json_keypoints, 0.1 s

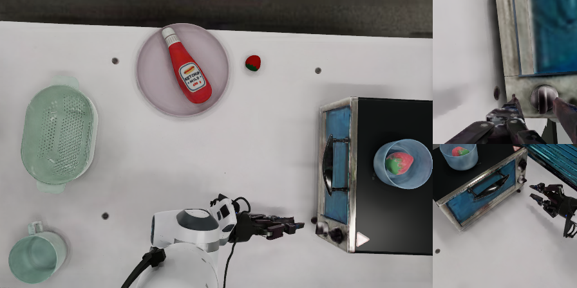R 324 -220 80, 1 -94 -35, -12 -34 93, 34. Camera 499 29 1055, 4 -3 -100, 2 -100 3
{"arm": {"points": [323.3, -107.6, 121.9, 327.2, -210.8, 55.1, 320.6, -229.5, 105.4]}}

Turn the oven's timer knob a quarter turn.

{"arm": {"points": [314.1, -94.6, 141.0, 314.7, -197.8, 73.9, 308.9, -216.5, 124.8]}}
